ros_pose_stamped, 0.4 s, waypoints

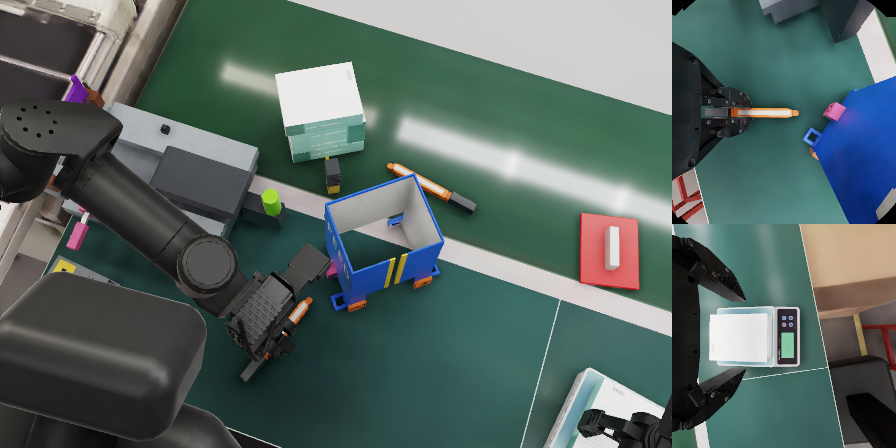R 235 -575 102, 0 -1 -100, 19 98 0, 108. L 225 -48 15, 0 0 -100, -31 -95 0, 16. Camera 51 -217 1200, 32 11 -94, 34 -94 0
right_pose: {position: {x: 0.2346, y: -0.5754, z: 0.1022}, orientation: {x: 0.096, y: 0.995, z: -0.003, w: 0.002}}
right_gripper: {position: 0.1080}
left_pose: {position: {x: 0.2251, y: -0.0479, z: 0.0151}, orientation: {x: -0.987, y: 0.159, z: 0.000, w: 0.001}}
left_gripper: {position: 0.0159}

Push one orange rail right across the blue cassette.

right_pose: {position: {x: 0.1902, y: -0.5298, z: 0.1470}, orientation: {x: 0.138, y: 0.989, z: 0.057, w: -0.020}}
right_gripper: {position: 0.0487}
left_pose: {position: {x: 0.2355, y: -0.0506, z: 0.0517}, orientation: {x: -0.991, y: 0.133, z: -0.011, w: -0.005}}
left_gripper: {position: 0.0000}
